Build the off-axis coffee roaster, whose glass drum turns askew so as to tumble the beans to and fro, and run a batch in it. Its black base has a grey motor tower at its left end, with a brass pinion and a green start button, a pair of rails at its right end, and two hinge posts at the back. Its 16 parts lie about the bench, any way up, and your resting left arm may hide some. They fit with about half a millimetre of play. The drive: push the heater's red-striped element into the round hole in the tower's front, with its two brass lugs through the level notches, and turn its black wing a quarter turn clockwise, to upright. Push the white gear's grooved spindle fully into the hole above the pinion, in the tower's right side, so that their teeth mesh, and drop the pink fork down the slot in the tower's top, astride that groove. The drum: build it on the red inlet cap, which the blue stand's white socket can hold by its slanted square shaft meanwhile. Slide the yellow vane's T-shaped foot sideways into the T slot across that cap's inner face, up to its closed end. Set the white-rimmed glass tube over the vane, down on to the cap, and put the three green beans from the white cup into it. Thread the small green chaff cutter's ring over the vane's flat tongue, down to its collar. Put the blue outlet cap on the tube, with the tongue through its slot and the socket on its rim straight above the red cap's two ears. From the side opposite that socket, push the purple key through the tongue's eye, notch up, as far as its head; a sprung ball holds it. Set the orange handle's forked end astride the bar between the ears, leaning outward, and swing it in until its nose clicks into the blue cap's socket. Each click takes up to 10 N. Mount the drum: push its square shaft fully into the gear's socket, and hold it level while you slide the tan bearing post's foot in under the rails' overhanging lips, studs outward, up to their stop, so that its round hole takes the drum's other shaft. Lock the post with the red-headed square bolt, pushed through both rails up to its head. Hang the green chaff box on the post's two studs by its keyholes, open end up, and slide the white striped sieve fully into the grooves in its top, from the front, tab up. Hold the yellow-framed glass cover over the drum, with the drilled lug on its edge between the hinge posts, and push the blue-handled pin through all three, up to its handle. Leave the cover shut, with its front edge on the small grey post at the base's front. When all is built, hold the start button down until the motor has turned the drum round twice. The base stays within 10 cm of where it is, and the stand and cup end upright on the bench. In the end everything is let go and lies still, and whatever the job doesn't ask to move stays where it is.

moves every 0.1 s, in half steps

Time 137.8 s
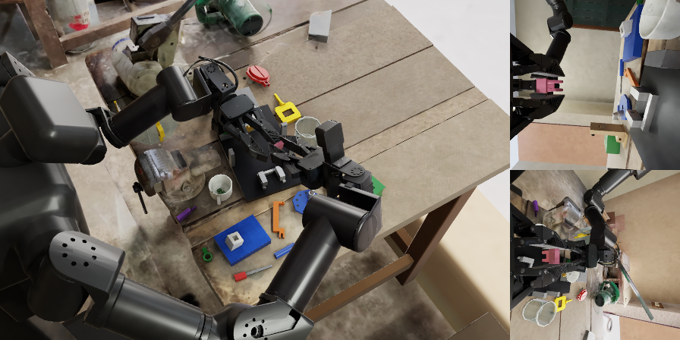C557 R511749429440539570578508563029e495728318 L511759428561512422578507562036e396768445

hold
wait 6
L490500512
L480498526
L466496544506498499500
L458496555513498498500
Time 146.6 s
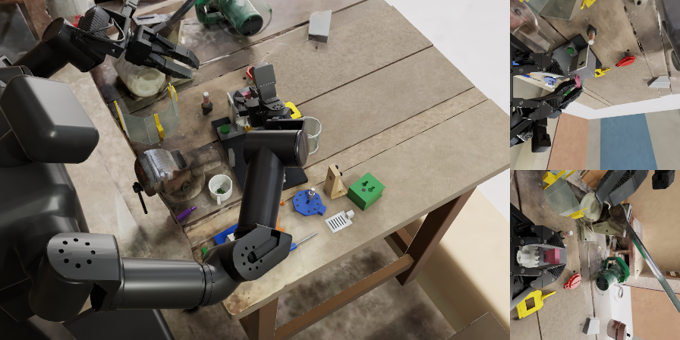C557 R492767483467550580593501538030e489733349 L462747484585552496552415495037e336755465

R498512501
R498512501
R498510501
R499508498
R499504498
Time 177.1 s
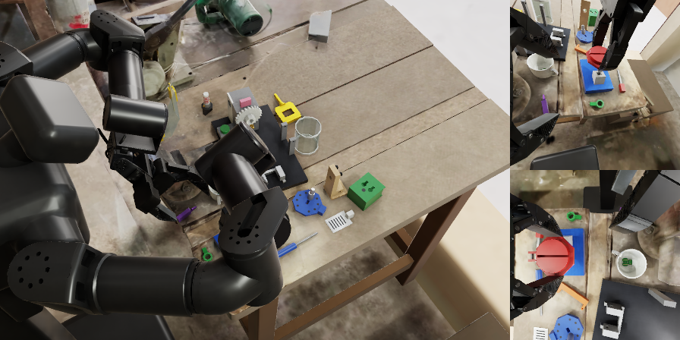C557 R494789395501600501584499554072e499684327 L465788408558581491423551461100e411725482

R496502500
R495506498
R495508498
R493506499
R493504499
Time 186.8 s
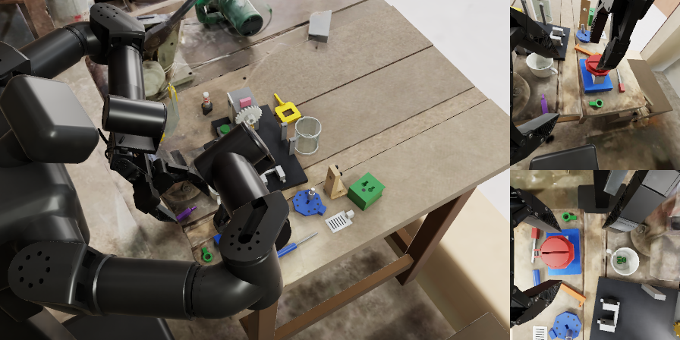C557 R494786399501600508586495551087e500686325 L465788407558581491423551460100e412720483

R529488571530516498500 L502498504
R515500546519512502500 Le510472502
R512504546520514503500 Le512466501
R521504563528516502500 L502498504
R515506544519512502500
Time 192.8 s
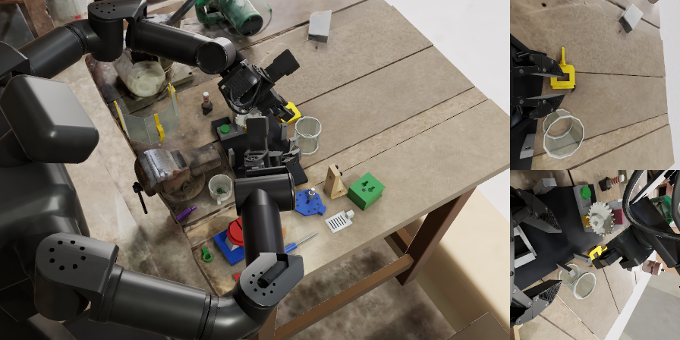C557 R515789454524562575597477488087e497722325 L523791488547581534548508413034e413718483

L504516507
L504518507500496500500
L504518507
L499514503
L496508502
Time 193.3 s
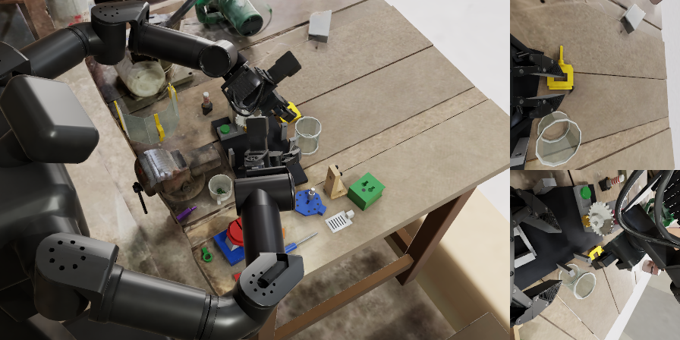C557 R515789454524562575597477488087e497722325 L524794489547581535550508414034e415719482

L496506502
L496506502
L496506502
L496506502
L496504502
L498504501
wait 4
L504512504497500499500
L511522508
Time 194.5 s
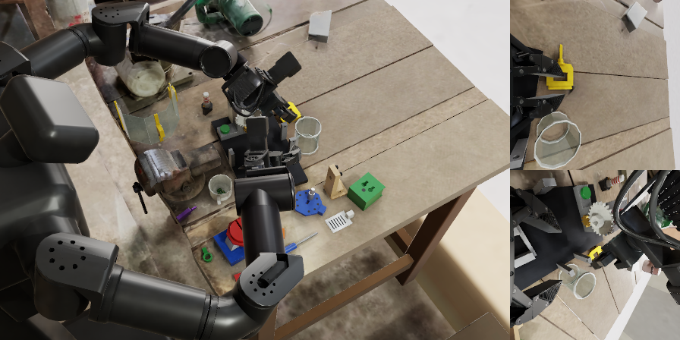C557 R515789454524562575597477488087e497722325 L525796490547581534550507413034e415720481

L509522509
L509518504
L507514505
L506514504
L505512502
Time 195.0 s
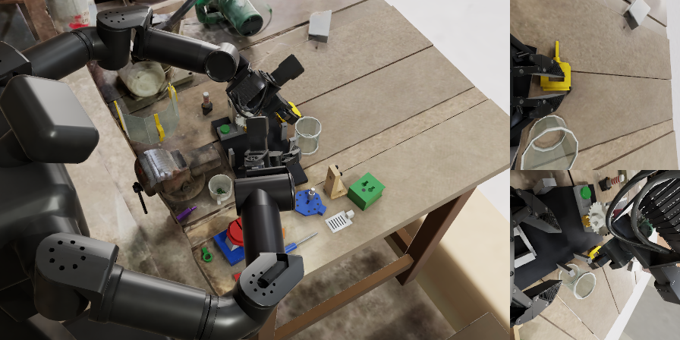C557 R515789454524562575597477488087e497722325 L527800492547582534550507414034e417721479

L505512502
L506512504
L504510504
L503504501
hold
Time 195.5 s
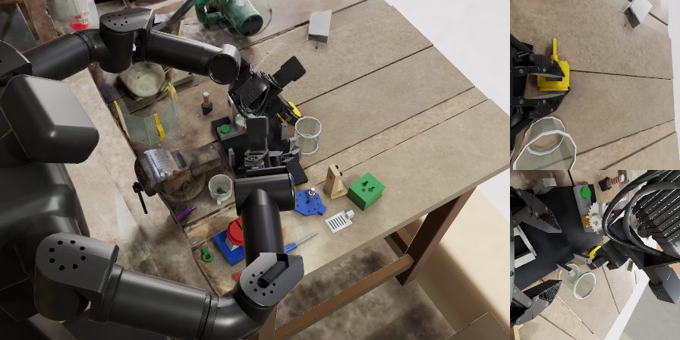C557 R515789454524562575597477488087e497722325 L528802492547582534550507414034e419721478

hold
hold
L500500500500498500467
L500500500500498500467
L499500498500500500477
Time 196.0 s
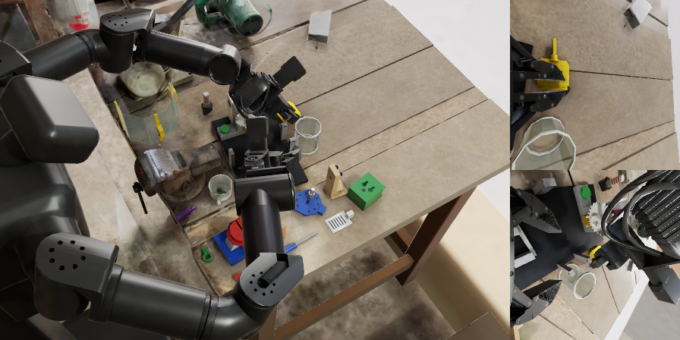C557 R515789454524562575597477488087e497722324 L528802492547581534550507414019e419721477

L499500498500500500482
L500500500500500500482
L500500500500500500482
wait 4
R506488477510488502500 L500484500
R513478455520478503500 L500468500
R526488431520478503500 L500442496502506499490
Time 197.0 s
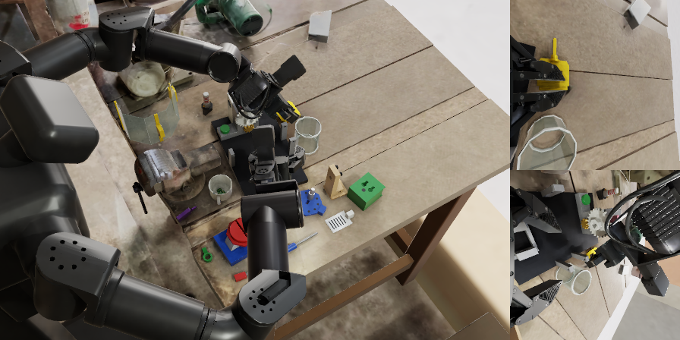C557 R516784450514554583598479497088e497722316 L527799491546582534549508413019e418720478

R517488436520478503500 L500424491505510497490
R514498457510490502500 L503444496505506497490
R516500461508490503500 L500448487508514498490
R508486458515480504500 L490442471513524500490
R521496453512488501500 L495444478514520497490
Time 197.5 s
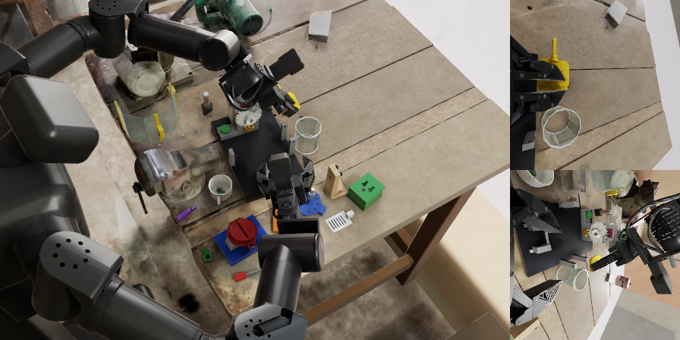C557 R519780439499542591598481510088e494722305 L526785486552579533537514408019e415714483

R512504476 L494446474516522496490e481488516
R502504495 L486446464517528498490e478488518
L487448457517532498490
L488454459519532497490
L488464459521532496490
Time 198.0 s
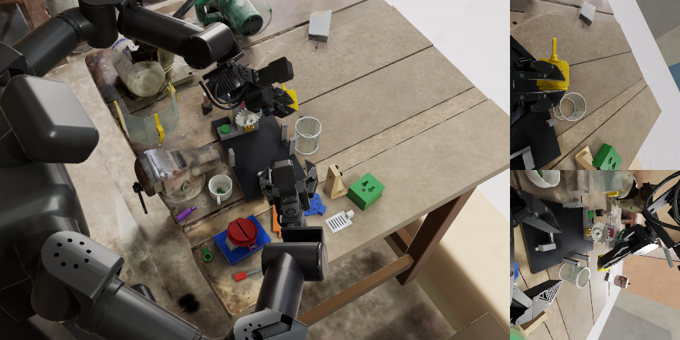C557 R519781437498541591598481511088e493723303 L523774477561573531513529405019e410710487

L487472457521532496490
L485478458520532499490
L485480458520532499490
L485478458521532498490
L485480456520532499490
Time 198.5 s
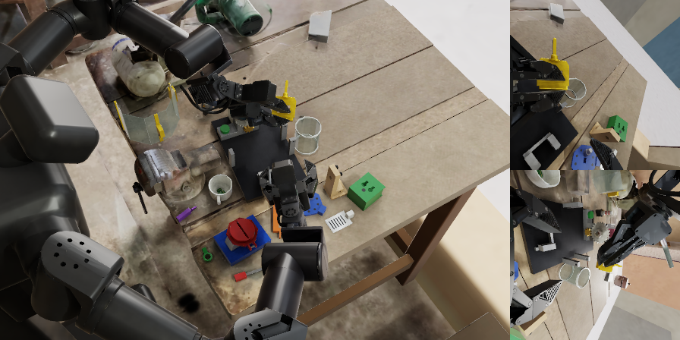C557 R519781437498541591597481511088e493723303 L519770465570567524486546412019e407707490

L487480457519532497490
L488478459521532496490e490492507
L485480458521532498490e491492505
L485482454520530499490
L484482454520530499490
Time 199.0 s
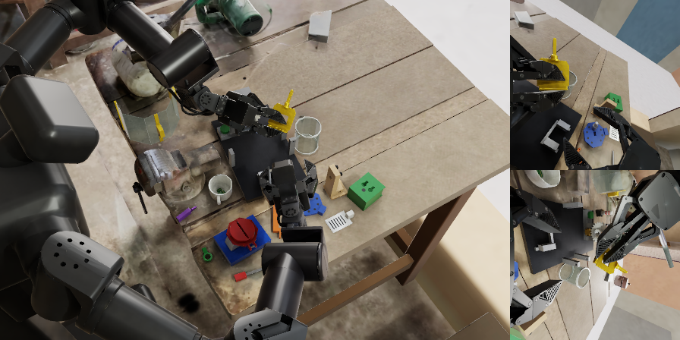C557 R519781437498541591597481511088e493723303 L516766453576563514463561430019e405703491

L486480455520532499490
L485478458520532499490
L486476460521532496490
L486474460521532496490
L484474459520532499490
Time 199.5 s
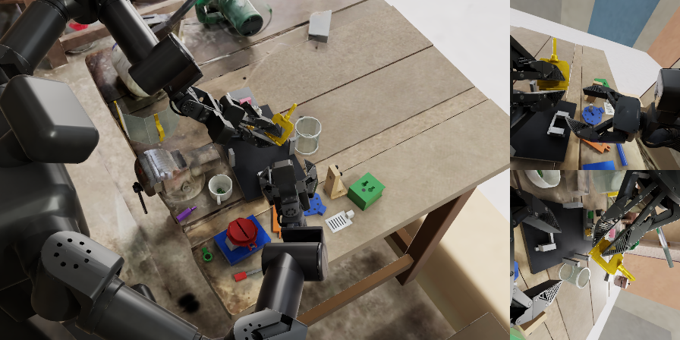C557 R519781437498541591597481511088e493723303 L513763443579561503448571452019e404697491

L487472462519530497490
L491472469516524496490e494476501
L490478476513518498490
L495486487506510499490
L497488490506508499490
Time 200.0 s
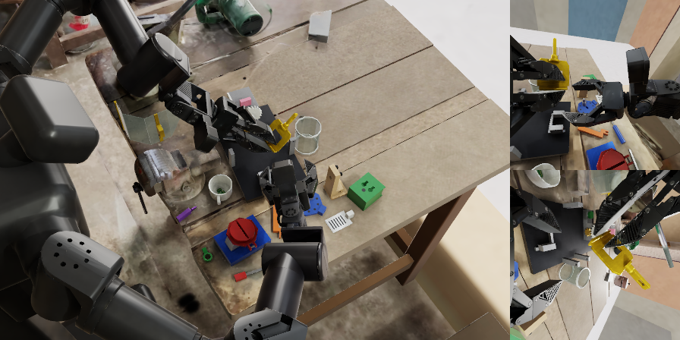C557 R519781437498541591597481511088e493723303 L510758435580560495441576473019e403691491

L496488488508510498490
L496486484506512499490
L496488488506510499490
L497486490505508497490
L496488488506508499490
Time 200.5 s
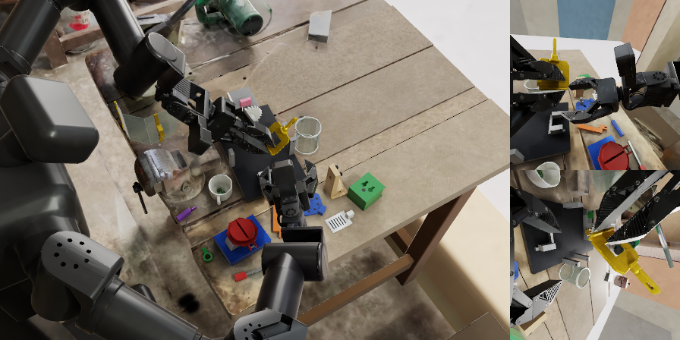C557 R519781437498541591597481511088e493723303 L509756432579560491439577481019e403688491

L497490490506508499490
L499492494504504498490
L499496498
L502496499
L502496499
L502496499
L501496502
L501496502
L501496502
L501496502
L501496502
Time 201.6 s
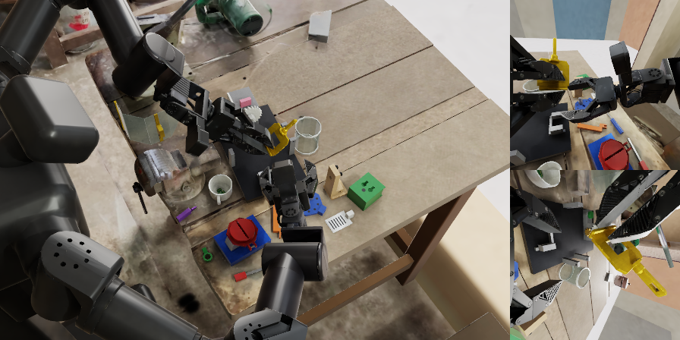C557 R519781437498541591597481511088e494723303 L508755431579560490439578485019e403687491

hold
hold
hold
R502484490498492514460
R503468480496486527460
R520450478495486525460
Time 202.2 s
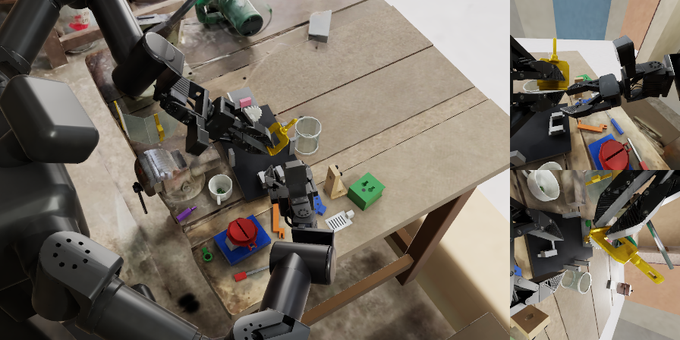C557 R518779435488542590598492517062e494721303 L508755431579560490439578485019e403687491

R520448481495486525460
R520448481496486527468
R516450483496486527479
R516450483496486527491
R514450484497484526500
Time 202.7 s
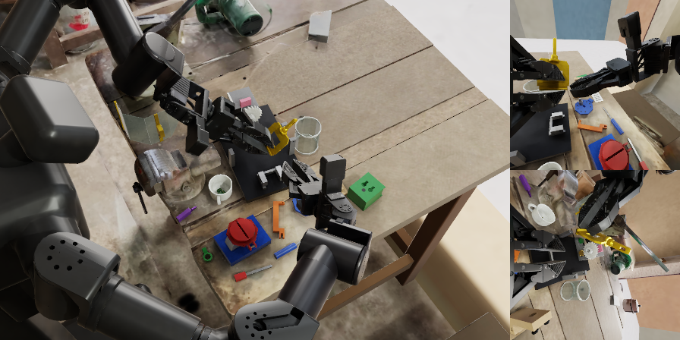C557 R520769428463540584593520531018e496717307 L508755431579560490439578485019e403687491

R516452483497484526500
R514452484496486527500
R514452484494486528500
R514452484497484529500
R514454484496484527500
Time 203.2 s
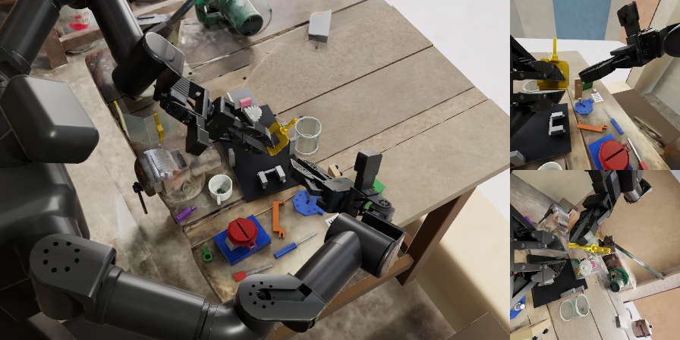C557 R522757421439529573576547545017e499714319 L508755431579560490439578485019e403687491

R512458485494486528500
R501472502496492518500
R492490515497496508500
R485494514500496504500
R487494513500498504500
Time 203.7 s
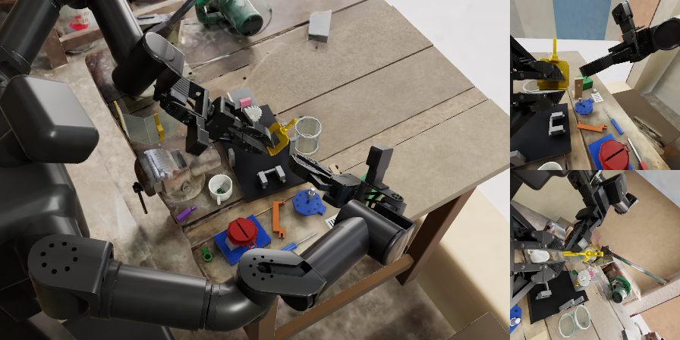C557 R521752421431523568567557548017e500713329 L508755431579560490439578485019e403687491

R488494511
R486494512500496504500
R486494512500496504500
R492496511
R496498504
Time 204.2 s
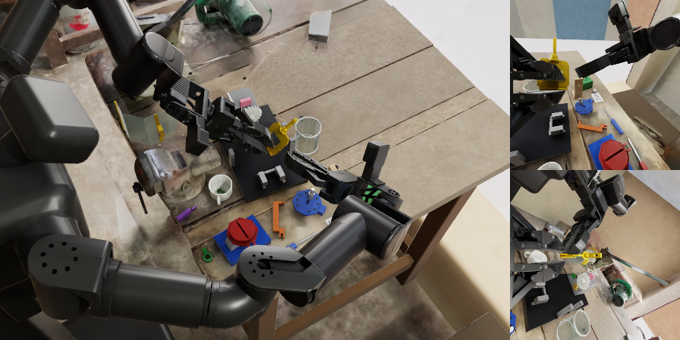C557 R519752423429522567564559549017e500713330 L508755431579560490439578485019e403687491

R497498504
R497496504
R499496503
R499498503
R499498503
R499496503
R499496503
R499496503
R499498503
R497498504
R497496504
R499496503
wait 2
R499498503
R499498503
R498498501
hold
R489498510
R484500517
R480498519
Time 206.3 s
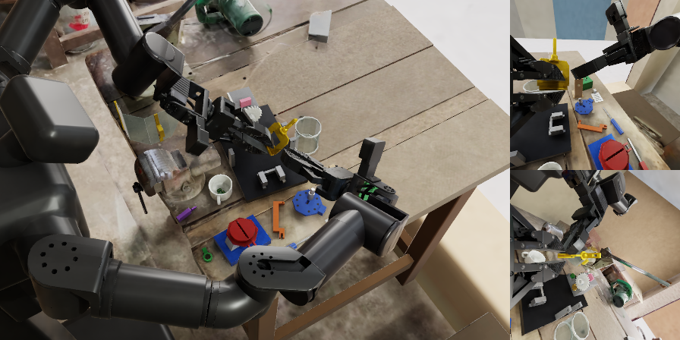C557 R516752425429522567564559549017e500713330 L508755431579560490439578485019e403687491

R485498514498500501500
R491498509
R493498508
R490498512
R488498511
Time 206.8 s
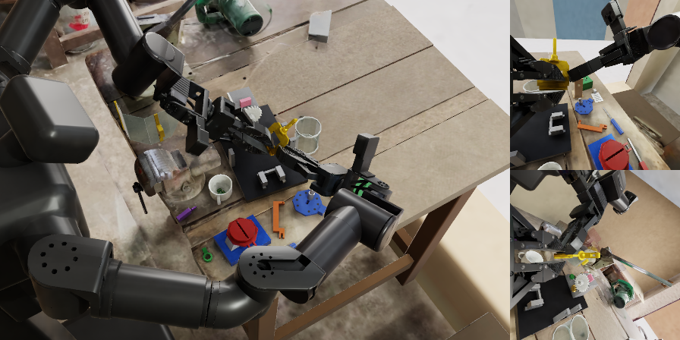C557 R514753428429522567564560548017e500713330 L508755431579560490439578485019e403687491

R488500511
R492500506
R497500504500500500482
R501498502500500500482
R501498502500500500490
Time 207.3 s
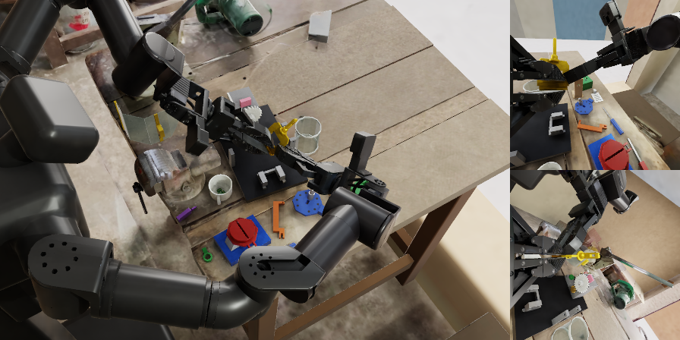C557 R513753429429522567564560548004e500713330 L508755431579560490439578485019e403687491

hold
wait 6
L500500500500500500514
L500500500500500500514
L500500500500500500512
L500500500500500500505
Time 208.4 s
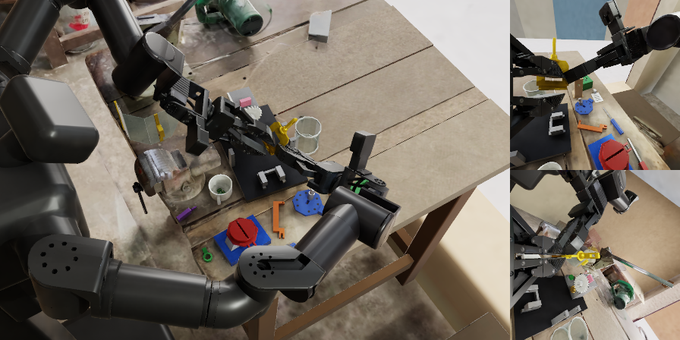C557 R513753429429522567564560548004e500713330 L508755431579560490439578485031e403686491

hold
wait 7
L489492501
L479482502
L461472506498500501500
L448468508497498504500
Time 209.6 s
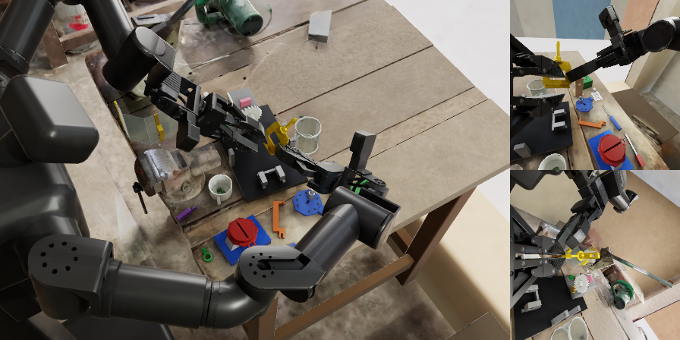C557 R513753429429522567564560548004e500713330 L502752431579561490438577484031e398685493

L437478514493492508500
L432486512488488513500
L445492512488490511500
L447492511486490512500
L435504513484486517500
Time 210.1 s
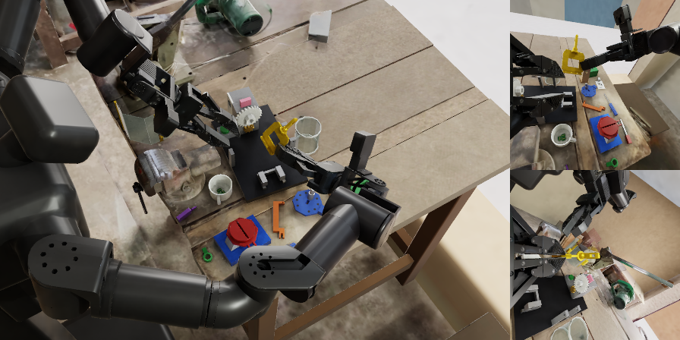C557 R513753429429522567564560548004e500713329 L486750433571569489431566470031e388684496

L454498512490488512500e471512510
R481520485503500487496 L486496507496494504500e489512505
R462538470506498477496 L495502498
R460536466506498481496 L497506499
R458538470506498481496
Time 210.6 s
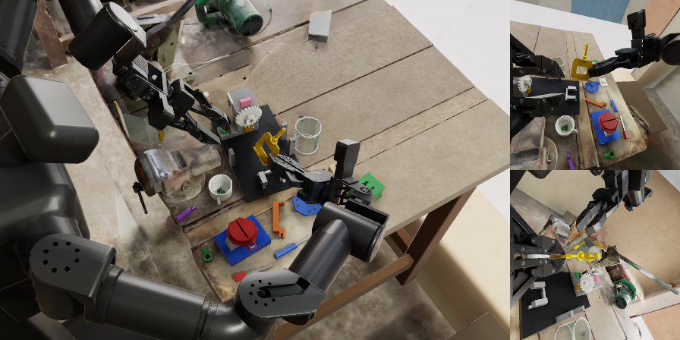C557 R507759425433530568572548550004e499714317 L482750435569571490430563465031e385685497

R453544465505498475496
R460538469503498480496
R459538467504496482496
R453546465506498477496
R459542467504498482496
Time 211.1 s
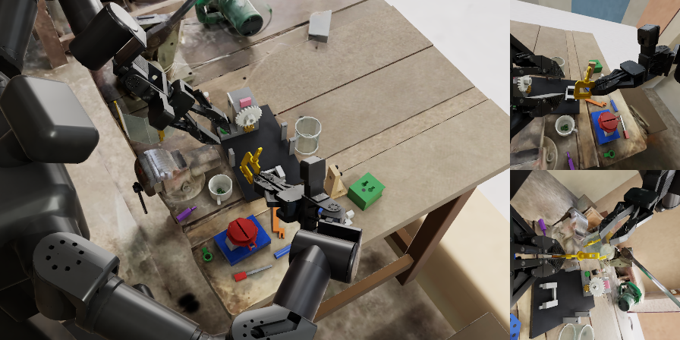C557 R499767418440539570580529553004e496715303 L482750435569571490430563465031e385685497

R456542466504498482496
R454546467505498475496
R457540468503498483496
R462534470502498486496
R468534472503498483496
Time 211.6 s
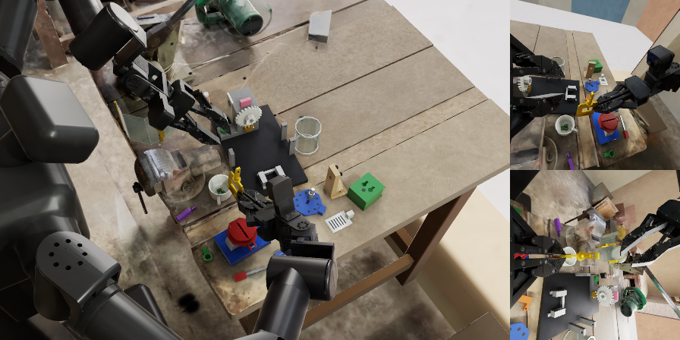C557 R490777410448548571583510554004e491715292 L482750435569571490430563465031e385685497

R469530473503498487496e478510466
R473526478502498490496e482510473
R482516487504500494496
R490510485
R495510482501500497496
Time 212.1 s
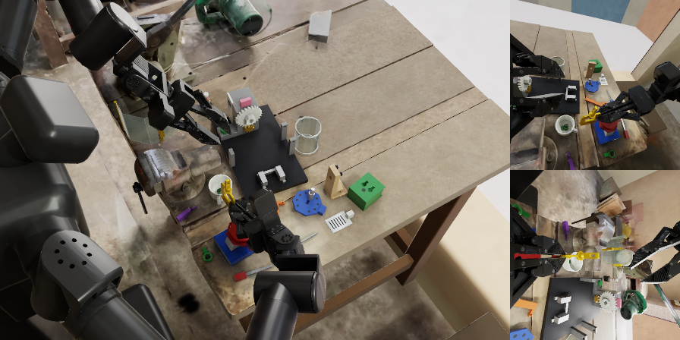C557 R487781406452550572584502555004e487716286 L482750435569571490430563465031e385685497

R497512481
R496510484499500498496
R496510484
R496508484499498498496
R495508487
